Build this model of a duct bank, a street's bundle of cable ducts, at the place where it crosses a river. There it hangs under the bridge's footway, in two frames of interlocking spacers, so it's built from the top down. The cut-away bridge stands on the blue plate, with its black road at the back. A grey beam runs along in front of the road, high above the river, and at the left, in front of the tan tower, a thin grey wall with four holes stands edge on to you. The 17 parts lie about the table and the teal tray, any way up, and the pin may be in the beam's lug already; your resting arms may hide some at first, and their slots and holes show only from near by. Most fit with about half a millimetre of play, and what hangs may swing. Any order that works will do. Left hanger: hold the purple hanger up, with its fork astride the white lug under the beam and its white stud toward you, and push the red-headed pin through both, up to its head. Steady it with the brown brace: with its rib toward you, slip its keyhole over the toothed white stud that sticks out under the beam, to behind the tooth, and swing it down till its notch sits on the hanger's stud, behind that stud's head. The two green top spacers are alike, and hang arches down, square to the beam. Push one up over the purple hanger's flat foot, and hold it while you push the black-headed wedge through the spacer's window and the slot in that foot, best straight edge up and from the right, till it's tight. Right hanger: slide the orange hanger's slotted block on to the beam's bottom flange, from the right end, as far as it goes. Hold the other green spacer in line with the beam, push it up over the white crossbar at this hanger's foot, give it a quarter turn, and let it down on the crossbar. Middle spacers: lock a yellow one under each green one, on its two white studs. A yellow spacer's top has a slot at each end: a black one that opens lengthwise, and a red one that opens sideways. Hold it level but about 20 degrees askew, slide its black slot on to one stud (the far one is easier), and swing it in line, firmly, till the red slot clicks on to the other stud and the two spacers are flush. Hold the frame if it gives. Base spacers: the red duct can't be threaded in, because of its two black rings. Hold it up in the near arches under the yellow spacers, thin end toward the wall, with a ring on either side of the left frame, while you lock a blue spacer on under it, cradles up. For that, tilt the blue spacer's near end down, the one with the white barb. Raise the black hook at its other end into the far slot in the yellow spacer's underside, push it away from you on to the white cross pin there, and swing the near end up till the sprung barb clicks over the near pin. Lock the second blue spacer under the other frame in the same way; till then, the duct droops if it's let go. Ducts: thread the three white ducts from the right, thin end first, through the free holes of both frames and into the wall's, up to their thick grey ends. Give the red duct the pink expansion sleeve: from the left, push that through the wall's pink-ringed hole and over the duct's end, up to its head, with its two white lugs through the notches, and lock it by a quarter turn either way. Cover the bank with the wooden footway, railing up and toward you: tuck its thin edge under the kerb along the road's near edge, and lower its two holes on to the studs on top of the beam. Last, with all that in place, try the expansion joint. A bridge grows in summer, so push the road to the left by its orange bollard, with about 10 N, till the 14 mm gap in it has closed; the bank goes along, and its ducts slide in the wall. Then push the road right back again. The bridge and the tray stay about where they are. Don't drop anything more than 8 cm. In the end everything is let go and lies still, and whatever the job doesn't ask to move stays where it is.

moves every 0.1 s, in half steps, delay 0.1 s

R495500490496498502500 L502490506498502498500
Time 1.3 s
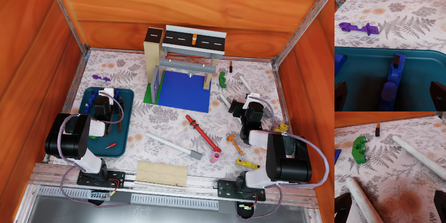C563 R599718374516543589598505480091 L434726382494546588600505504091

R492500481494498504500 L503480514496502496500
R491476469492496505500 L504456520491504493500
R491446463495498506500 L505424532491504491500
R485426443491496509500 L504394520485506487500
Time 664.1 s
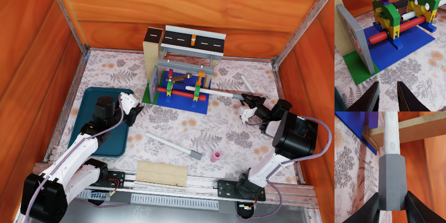C563 R595713379443519580506404528028 L477697355566542563569500428022

R486498503
R482498503
R484498501
R484498501
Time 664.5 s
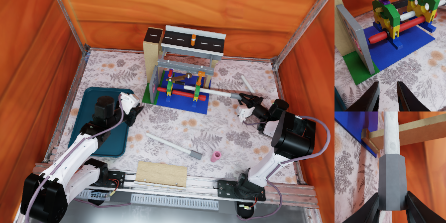C563 R593713379443519580507404528028 L477697355566542563569500428022

R486496503
R484494503
R486494503
R486496503
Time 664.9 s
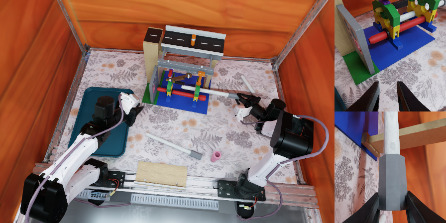C563 R590713380443519580507404528028 L477697355566542563569500428022

R486496505
R486494505
R488494505
R488496505
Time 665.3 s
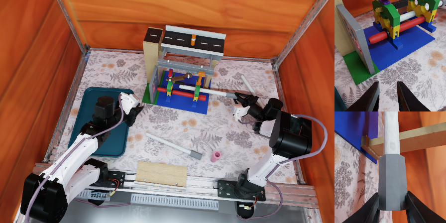C563 R588713380443519580507404528028 L477697355566542563569500428022

R486494505
R484494505
R488496503
R488494505
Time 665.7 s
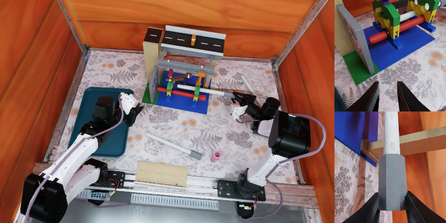C563 R585713381443520580507404528028 L477697355566542563569500428022

R489494507
R493494507
R496494504
R502494502
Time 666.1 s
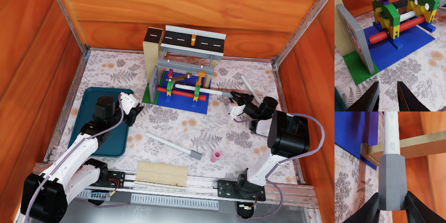C563 R583713382443520580507404529028 L477697355566542563569500428022

R504494502
R502494502
R502494502
R502496502
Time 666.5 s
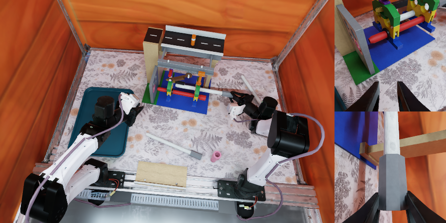C563 R583713382443520580507404528028 L477697355566542563569500428022

R502496500
hold
hold
hold
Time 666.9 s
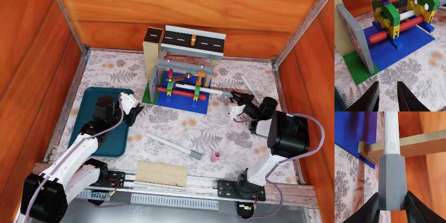C563 R583712382444519581506404527028 L477697355566542563569500428022

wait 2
R496504502
R492508503498500500490
R488514503
R488518503
R488518503
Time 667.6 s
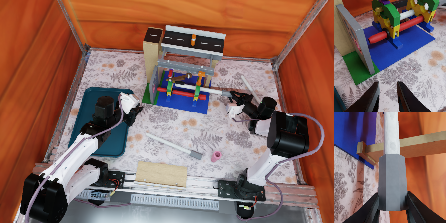C563 R582712382444519581506404526028 L477697355566542563569500428022

R486518503494500502490
R482520503494500502490
R484520503492500503490
R484520503494500502490
